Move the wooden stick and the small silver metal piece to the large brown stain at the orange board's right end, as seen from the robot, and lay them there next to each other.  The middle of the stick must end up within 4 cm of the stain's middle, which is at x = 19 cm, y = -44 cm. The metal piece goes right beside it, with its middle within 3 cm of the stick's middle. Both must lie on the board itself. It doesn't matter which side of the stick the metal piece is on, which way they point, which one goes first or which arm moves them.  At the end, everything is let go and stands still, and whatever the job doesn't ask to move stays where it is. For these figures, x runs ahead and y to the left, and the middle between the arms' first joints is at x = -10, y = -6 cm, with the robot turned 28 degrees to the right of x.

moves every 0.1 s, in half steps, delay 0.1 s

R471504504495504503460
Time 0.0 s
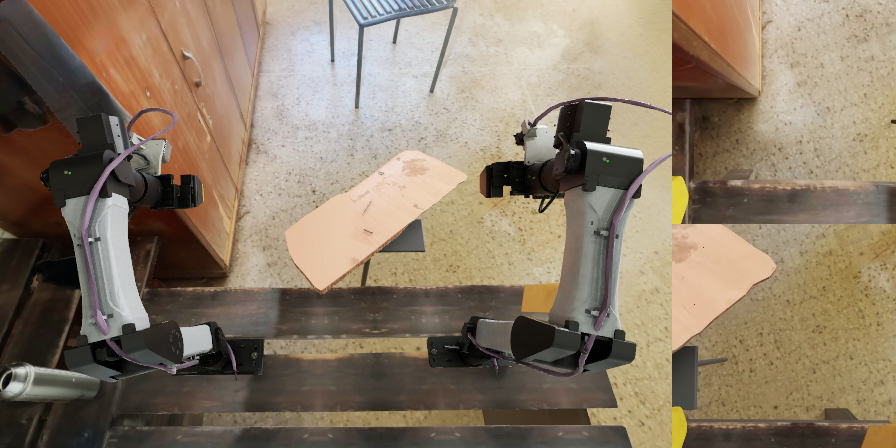C561 R588651352498587550600501503094 L415655348501589546600496504094

R441506506493508505460
R441506506493508505460
R439510505489516508472
R441514504486524510481
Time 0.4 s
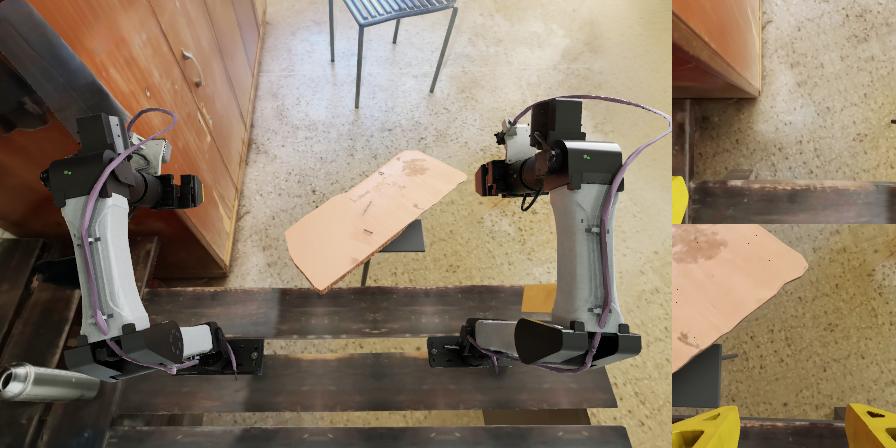C561 R579653354496588548600503504040 L415655348501589546600496504094

R426518506482528510494
R445512500487522508500
R450512499485528508500
R446514498482532510500
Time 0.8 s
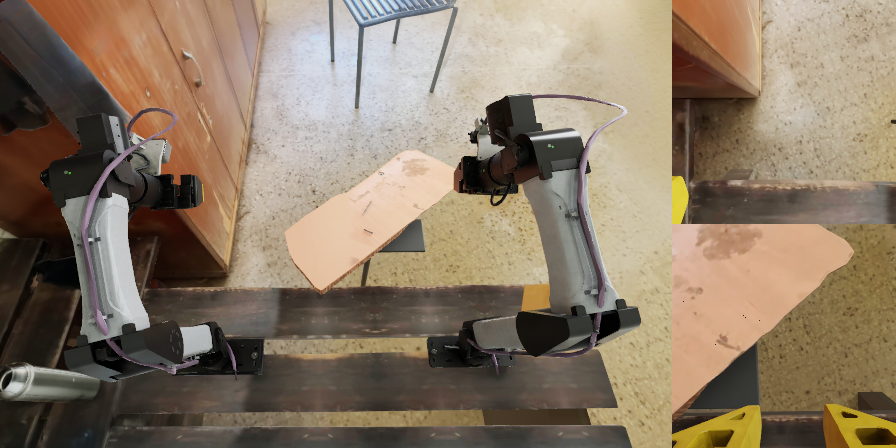C561 R568656355495591541600507497027 L415655348501589546600496504094

R427520500478532511500
R446518498483526508500
R450520497481528507500
R446520496481532507500
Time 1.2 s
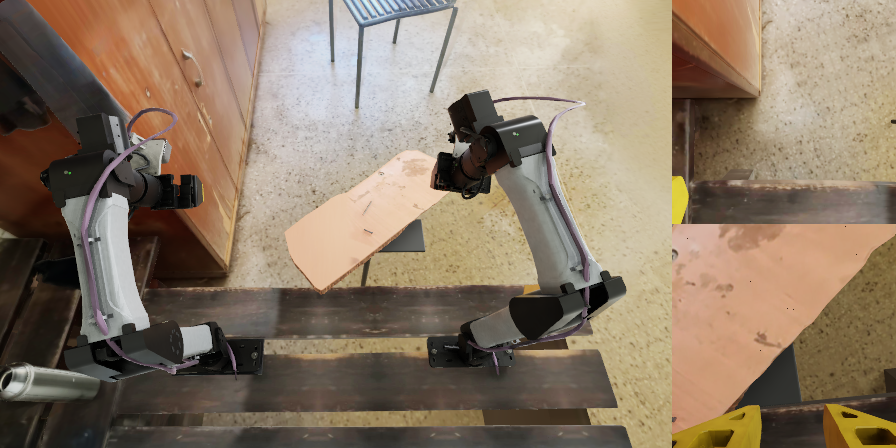C561 R557659356495594534598511486027 L415655348501589546600496504094

R430522498479532507500
R423532499477532509500
R426536497477534507500
R426534497477534509500
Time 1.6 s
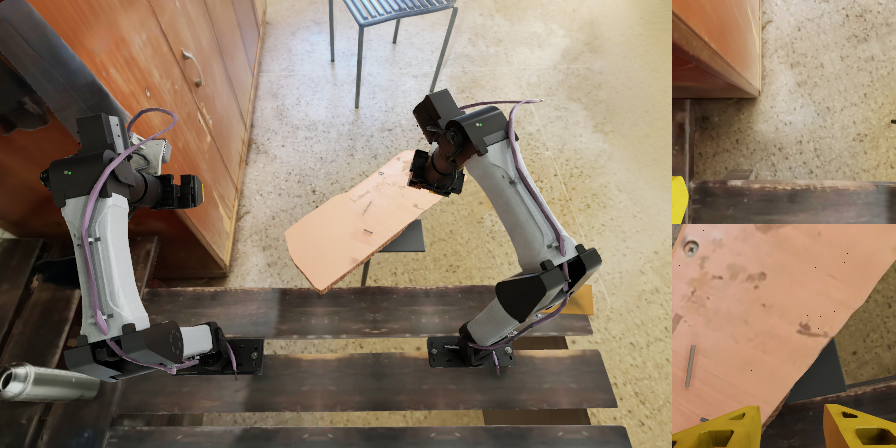C561 R546664358494597526596513474027 L415655348501589546600496504094

R447520492483528508500
R446522494483524506500
R445524492483524506500
R436528495483520506500
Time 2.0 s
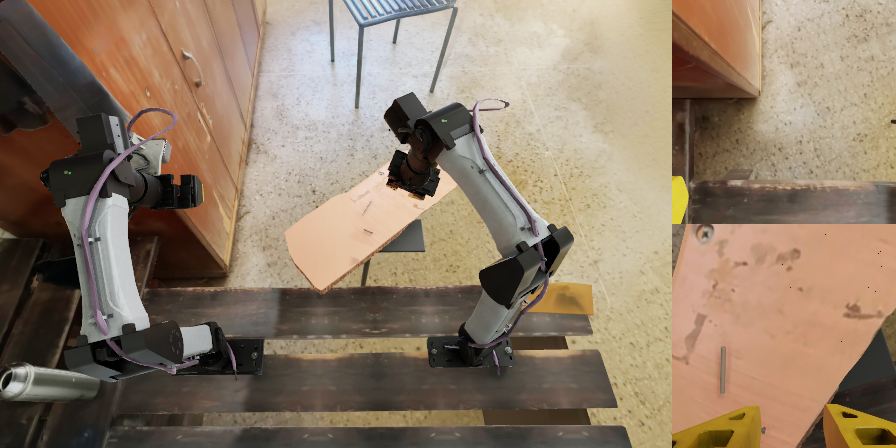C561 R536668359494598519591513461027 L415655348501589546600496504094

R442530494483518504500
R454528493486516502500
R465520493490512501500
R471518492490508499500
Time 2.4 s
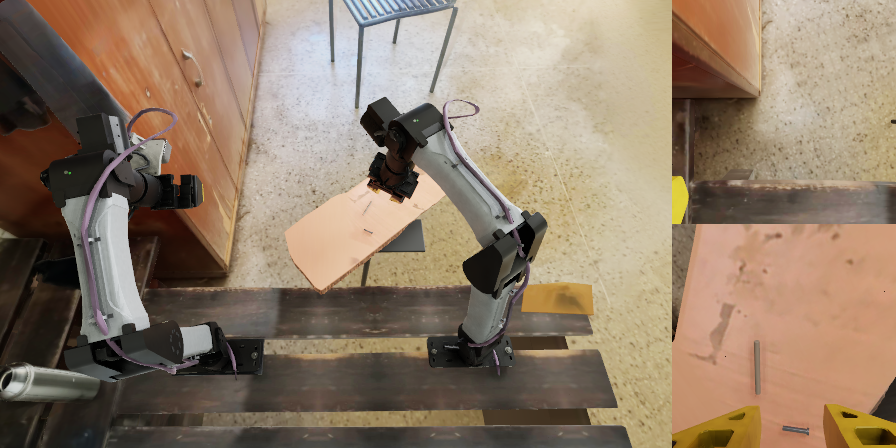C561 R527673359493599513588512454027 L415655348501589546600496504094

R475514494492506499500
R477514495492506499500
R481512493492504499500
R481512493492504499500
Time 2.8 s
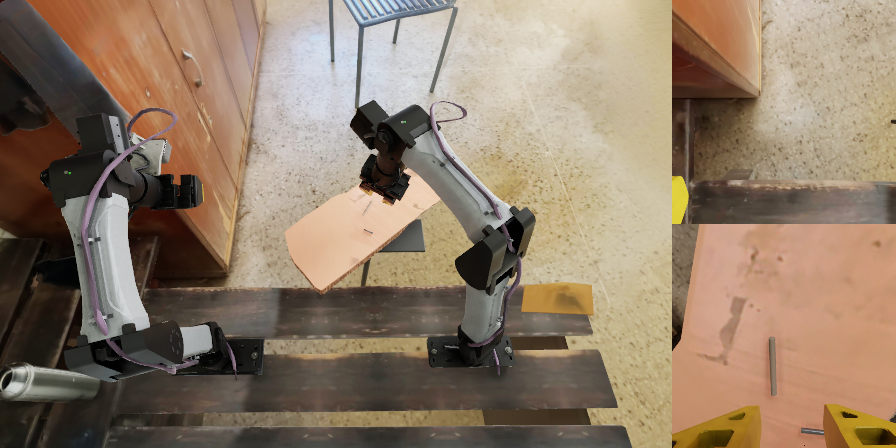C561 R523676360493599511587511451027 L415655348501589546600496504094

R483512493492502497500
R483512493492502497500
R487510492494502497500
R493506491
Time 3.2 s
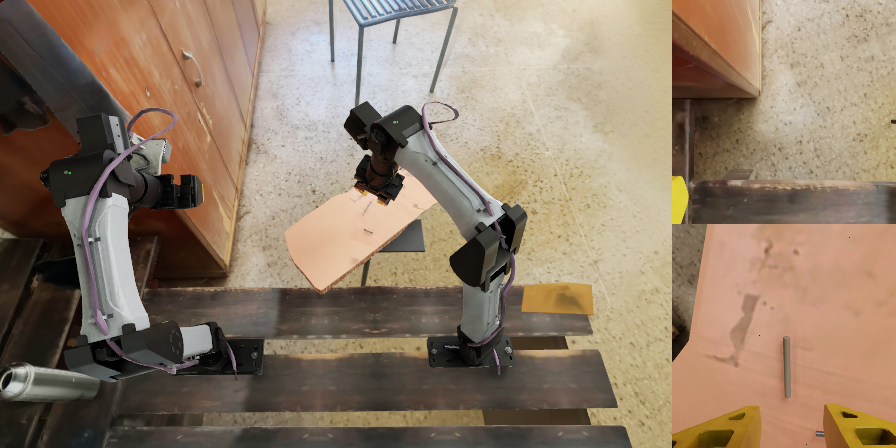C561 R521677360493599510586511450027 L415655348501589546600496504094

R497502490
R499502490
R499502490
R499502490
R499502490
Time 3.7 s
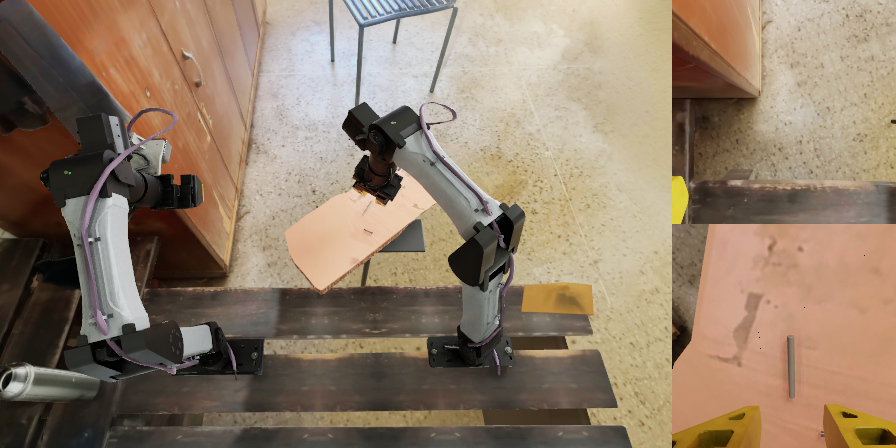C561 R520677360493599510586511450027 L415655348501589546600496504094

R501502492
R501502494
hold
hold
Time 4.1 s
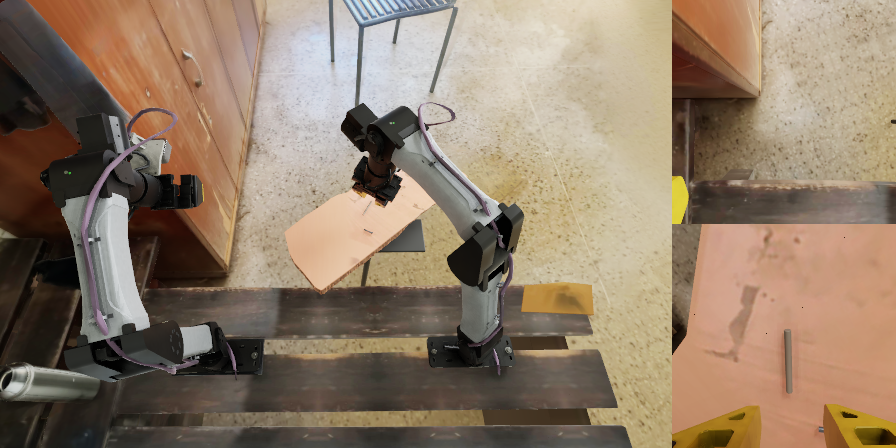C561 R520677359494599509586510450027 L415655348501589546600496504094

hold
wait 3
R496518501496500497500
R492534503493498495500
R492532503493498495500
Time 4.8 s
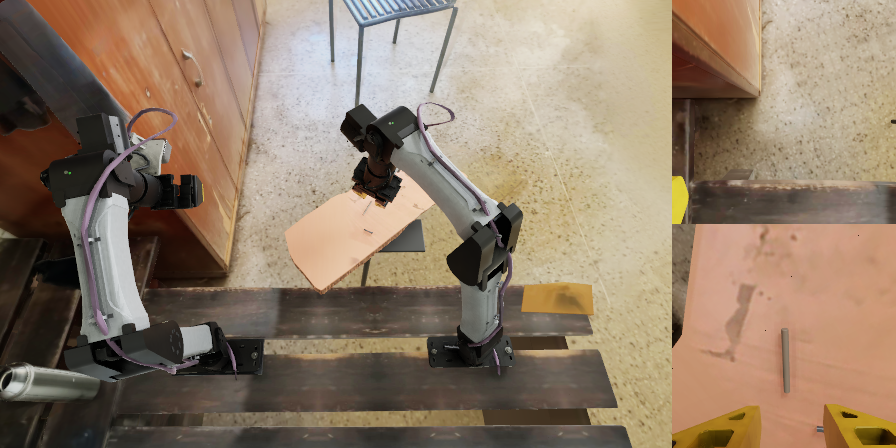C561 R520678359495600508586508449027 L415655348501589546600496504094

R492536503491498495500
R493532503493500495500
R495530503495500495500
R496522501
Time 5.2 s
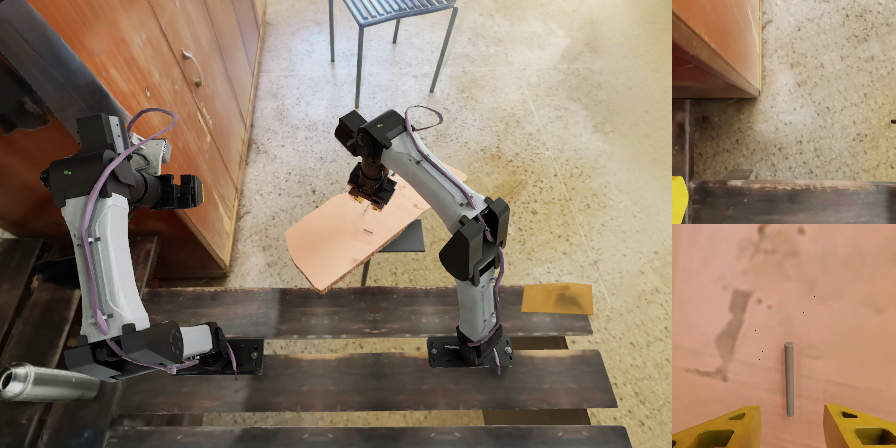C561 R519684359498600503586503450027 L415655348501589546600496504094

R498520502497500495500
R500520500495500495500
R502520502495500495500
R502516500
